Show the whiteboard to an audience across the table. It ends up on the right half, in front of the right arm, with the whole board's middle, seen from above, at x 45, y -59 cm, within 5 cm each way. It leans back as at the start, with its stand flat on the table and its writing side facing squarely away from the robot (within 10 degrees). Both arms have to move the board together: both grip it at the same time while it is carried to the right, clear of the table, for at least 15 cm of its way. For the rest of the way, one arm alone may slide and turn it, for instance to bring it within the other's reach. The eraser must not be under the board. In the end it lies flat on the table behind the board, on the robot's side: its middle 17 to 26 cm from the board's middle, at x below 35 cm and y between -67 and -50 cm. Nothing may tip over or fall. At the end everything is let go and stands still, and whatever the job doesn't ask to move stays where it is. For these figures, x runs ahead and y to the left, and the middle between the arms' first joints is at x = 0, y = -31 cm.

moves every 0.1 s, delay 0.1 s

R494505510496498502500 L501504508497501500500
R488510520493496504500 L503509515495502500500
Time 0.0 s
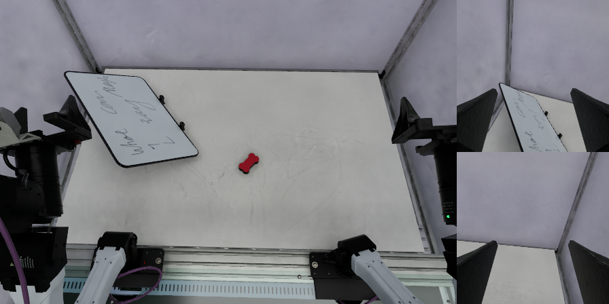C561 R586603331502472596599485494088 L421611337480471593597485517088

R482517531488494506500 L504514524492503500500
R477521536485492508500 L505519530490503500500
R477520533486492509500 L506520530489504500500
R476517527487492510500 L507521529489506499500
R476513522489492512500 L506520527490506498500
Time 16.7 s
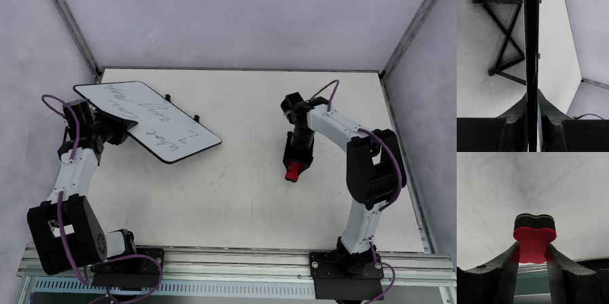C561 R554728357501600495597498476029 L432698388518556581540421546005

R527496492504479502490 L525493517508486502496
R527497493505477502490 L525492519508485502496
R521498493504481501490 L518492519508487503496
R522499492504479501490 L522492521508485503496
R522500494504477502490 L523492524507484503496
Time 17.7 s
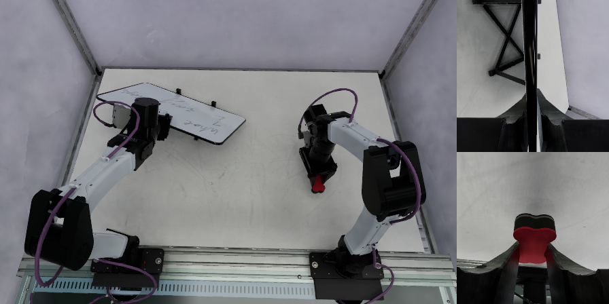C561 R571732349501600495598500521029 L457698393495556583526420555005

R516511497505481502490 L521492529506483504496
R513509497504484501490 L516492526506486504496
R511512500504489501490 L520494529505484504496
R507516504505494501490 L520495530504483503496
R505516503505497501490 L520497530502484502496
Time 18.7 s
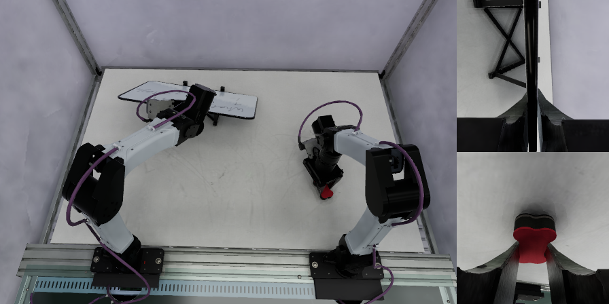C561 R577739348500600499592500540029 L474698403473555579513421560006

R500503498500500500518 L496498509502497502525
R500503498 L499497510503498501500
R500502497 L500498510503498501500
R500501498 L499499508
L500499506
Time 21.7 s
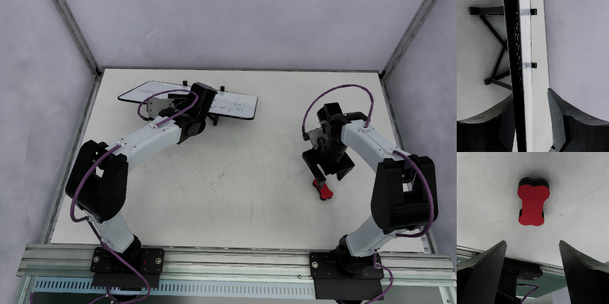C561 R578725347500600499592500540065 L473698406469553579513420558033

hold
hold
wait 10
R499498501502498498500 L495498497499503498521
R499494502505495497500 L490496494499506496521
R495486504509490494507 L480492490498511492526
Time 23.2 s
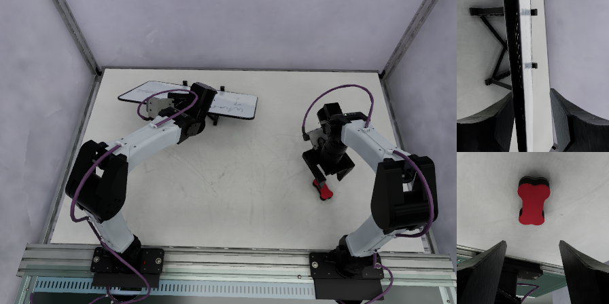C561 R578725347501600498592500540065 L472698406470553579513420559046

R490477506514485492507 L474486485499515489511
R482470508517482490510 L472479484500519486518
R479466510518482489506 L478474485501522484511
R475467513518483488505 L483478488501524484508
R473468514517484487500 L487485489500526484500
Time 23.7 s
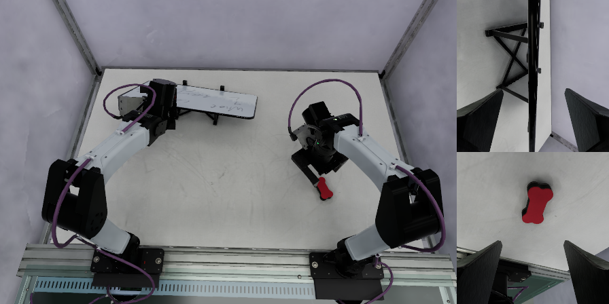C561 R571717350507599514582486556076 L455695404482559579510422561074

R481475511513489490500 L498490489500523488500
R480475511513491490500 L501491490501523488500
R479475512513492490500 L502489491502523488500
R478477510512492490500 L501488491503521488500
R473479512512491491500 L494488493503520488500
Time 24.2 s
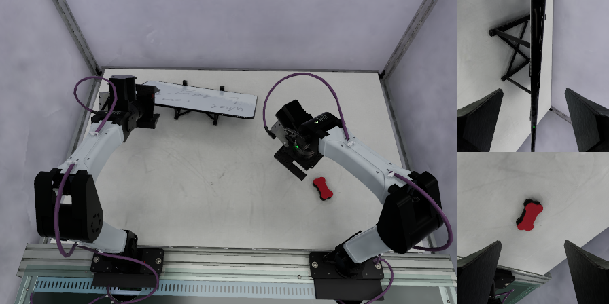C561 R560707355513594532567468567077 L444695404504563577510423563074

R474482513512492490500 L497489495502521488500
R474482514511493490500 L500490497502521488500
R470481516512492490500 L499489499502521488500
R469480517513492490500 L500486499503521488500
R470482516513491489500 L501484498503520488500
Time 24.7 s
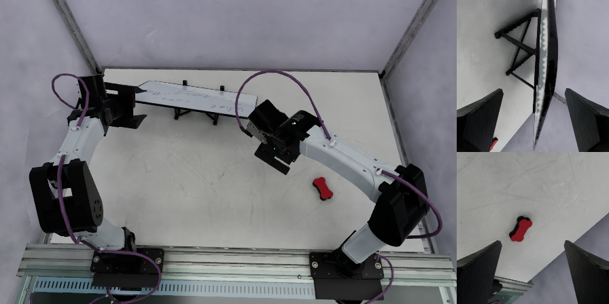C561 R547700360514588546554454571077 L434696404521564574510423564074

R468482517513490489500 L499484498503520488500
R468482519514489489500 L500485497502521488500
R469482520514490489500 L501485497503520488500
R466482521515489490500 L501486496502520487500
R463482523516488490500 L502486494502521486500
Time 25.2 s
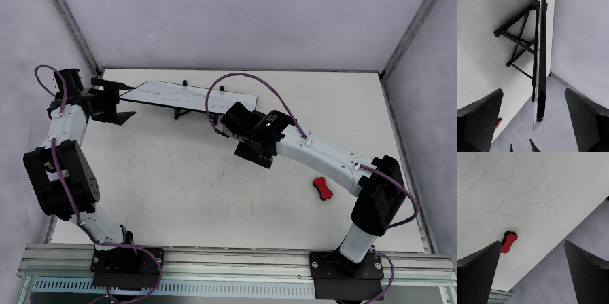C561 R533695366515580558538441571077 L426696407538562569511423563074

R465483522516489492500 L503485494502520487500
R464484523517488491500 L503485494502520486500
R465485523517489492500 L505485492502519486500
R466486523516489492500 L506484492502519486500
R469488522513492495500 L509485491502516487500
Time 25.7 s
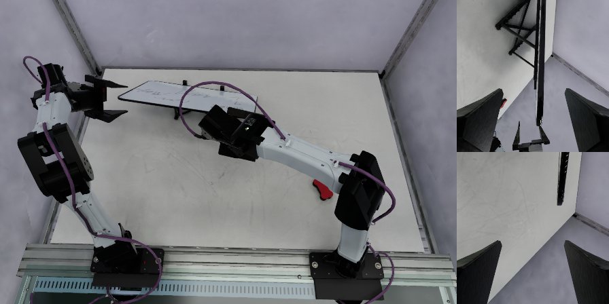C561 R521692372512570570520429568077 L420697409554559560513423563074

R474490519511495497500 L512484490502514488500
R478490516509498499500 L515483490502512489500
R482492513508499499500 L514481492503510490500
R484493510506500499500 L512482493503508491500
R486494508506500500500 L511482494503507491500
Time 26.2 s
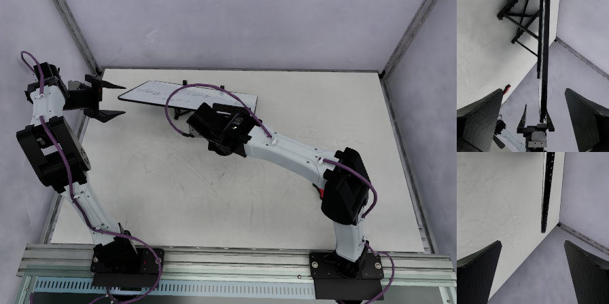C561 R513691379510565575513424564077 L419697408563556553515423563074

R487495507505500500500 L511483495503506491500
R489496505505500499500 L511482496503506491500
R488496506505500499500 L511482495503506491500
R490497504505500499500 L511482496503505492500
R493497502504501499500 L511482496503505492500
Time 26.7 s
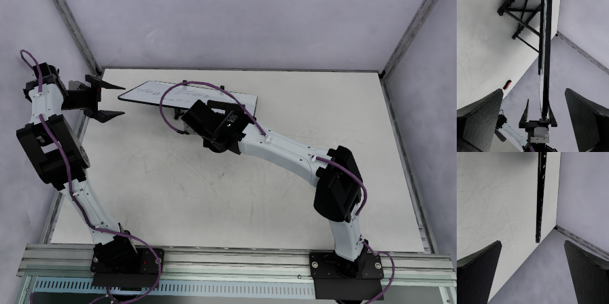C561 R509690381509564576512423563077 L419698408566555551516424563074

R495496501504501500500 L511482496503504492500
R496496501504501500500 L511481497503504492500
R497497500504501499500 L510483497503503493500
R497497500504501499500 L508487498503502495500
R497498500504501500500 L506491499502502497500
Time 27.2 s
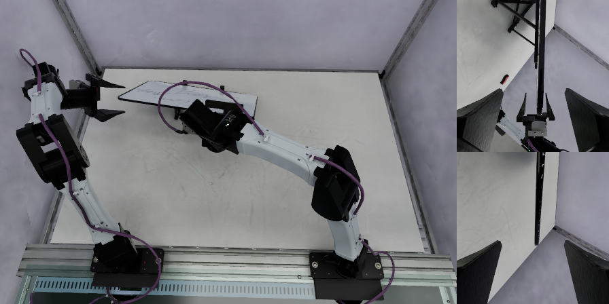C561 R509690381509563577512422562077 L420695407570551549513422561074

R498498501 L505494499
R499499501 L503496499
L502497500
R501502500 L500498500
R501503499 L500498500
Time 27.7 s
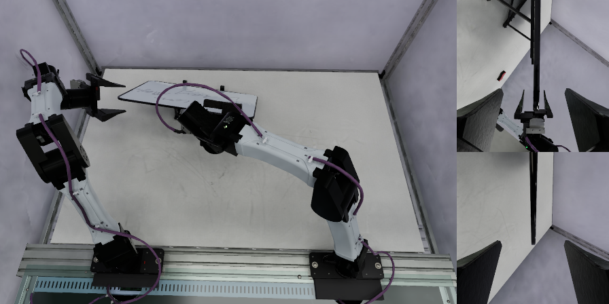C561 R508689382510560579512420559077 L421694407572549549512421561074

R501503499 L499498500
R501504499 L499498500
R502503499 L500498500
R501503499
R501502499
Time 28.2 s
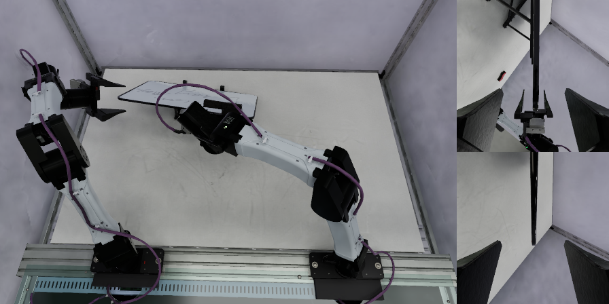C561 R508689382510560579512420559077 L421694407572549549512421560074

hold
hold
hold
hold
hold
hold
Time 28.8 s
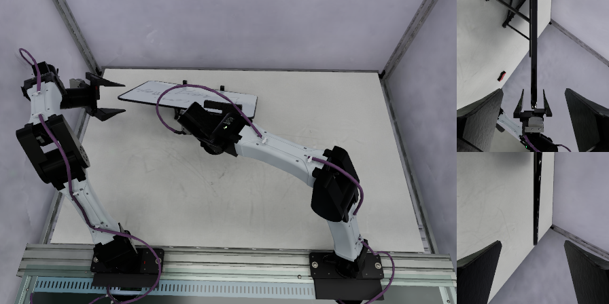C561 R508690382510560579512420559077 L421693407572549550512421560074

L499502500
L499502500
R501507512499500500484 L509508509499499500473
R503514524499500500484 L520514517499499500473
R504522536499500500468 L523517520499499500466
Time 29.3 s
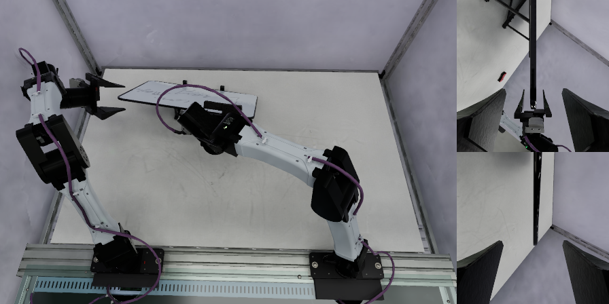C561 R508690382510560579512420559068 L422693408571549550513421559058

R504530544499499499479 L524519518499499499484
R503527536499499499485 L513515513499498499489
R499522528499497499490 L504512508499497499484
R496516522500497500491 L498509505498497499484
R495509516500497501478 L498508502498498499489
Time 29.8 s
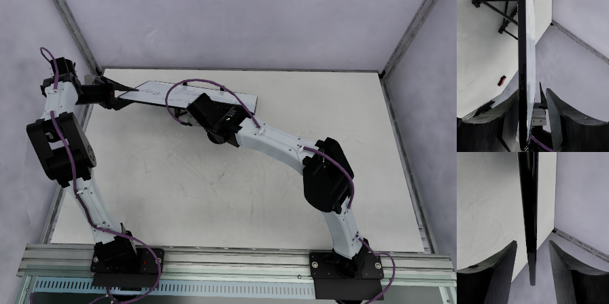C561 R511698393512561578513421560036 L430696413572549549514420558024

R497508512500498500484 L498508501498498499500
R499506508499498500488 L499508501
R500504507 L499507500
R501504507 L499505500
R501504506 L499503500
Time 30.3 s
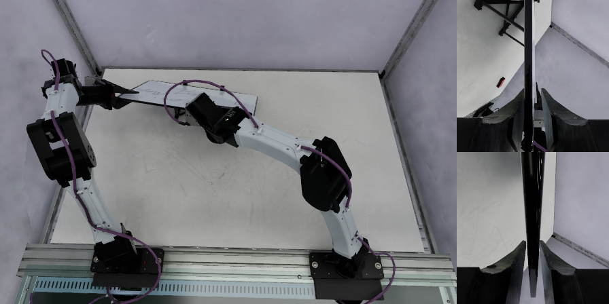C561 R509699395509561579513421559017 L430697413572549550513421559018

R501504506500499499482 L499502500499500500482
R500503504500500499482 L499502499499500500482
R499502501500500499490 L499502499499500500490
R499502499499499499494
R499502499499499499494
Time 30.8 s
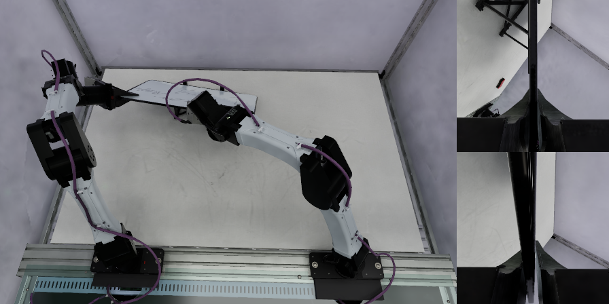C561 R509699397509561579513421559006 L429698413571549550513421560004

R499502500499499499494
R499496499 L500495499
R499491500 L500490499
R501480500 L501478499
R503468500 L503467500
R506462498 L507461500
R510459498 L510458501502502499497
R512463498503501498494 L511463502505502498497
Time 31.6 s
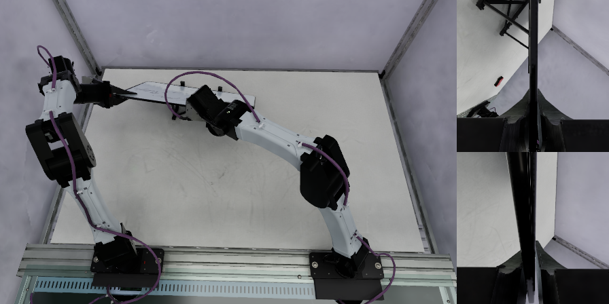C561 R509697397508564577513423563006 L429695412570553548512425564004

R511466498505502498494 L508466504507502498497
R511469499506502497494 L507470505508502498497
R510469499506502497494 L507469505508502498497
R510469499506502497494 L507470505508502498497
R510469499506502497494 L507469505508502498497
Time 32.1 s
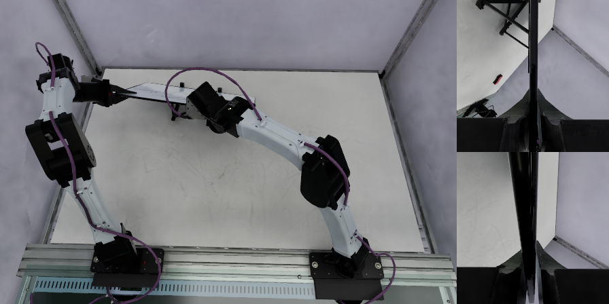C561 R509696397507565575513424564006 L429694412569554547512426566004

R510471499506502498494 L506471505509502498497
R510474499506502497494 L506475505508502498497
R509478498505501497494 L505480503507502498497
R508481499504501497494 L504482502506502498497
R505485499503500498494 L501486501506501498497
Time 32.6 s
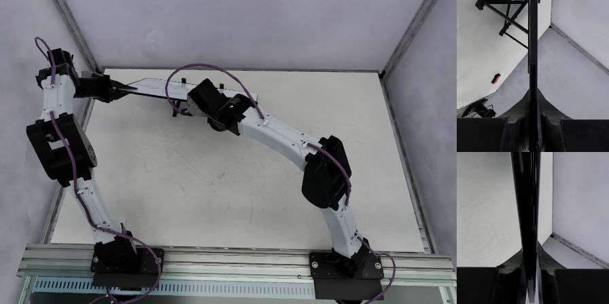C561 R511692397509563577513423562006 L430689413570553548513424564004

R502491500 L500490500505501499497
R500497500 L499496499503501500497
R498502500 L498502500
R498505500 L497505500
R498505500 L497505500
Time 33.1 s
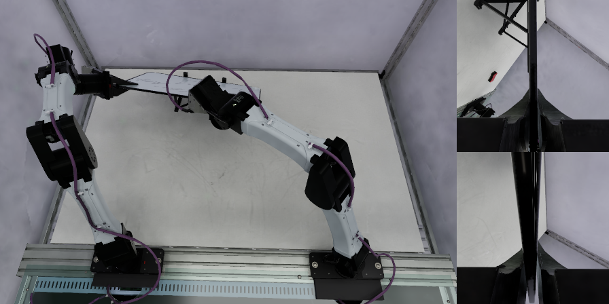C561 R512687397509561579513421560006 L432685413572549549512422561004

R498505500 L497505500
R498505500 L497505500
R498505500 L497505500
R498505500 L498505500
R498505500 L498505501
R499505500 L498505501
R499505500 L498505501
R499505500 L498505501
